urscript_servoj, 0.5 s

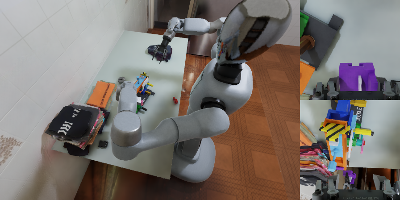R joints -5 3 -32 101 -129 3 70, 409 -261 333, 16 79 -59, -99 9 -15, 58. L joints -46 -49 101 -108 6 1 62, 485 194 177, 24 10 -97, -39 92 0, 58. Camera 134 540 1041, 21 -53 -82, -93 -38 0
servoj([-0.0959, 0.0481, -0.5637, 1.7694, -2.2513, 0.0448, 1.2276]) # right
rq_move(110) # right
servoj([-0.8052, -0.8588, 1.7600, -1.8775, 0.0974, 0.0210, 1.0837]) # left
rq_move(110) # left

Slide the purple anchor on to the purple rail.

rq_move(107) # right
servoj([-0.8725, -0.8957, 1.6711, -1.9780, 0.0847, -0.0858, 1.1316]) # left
rq_move(212) # left
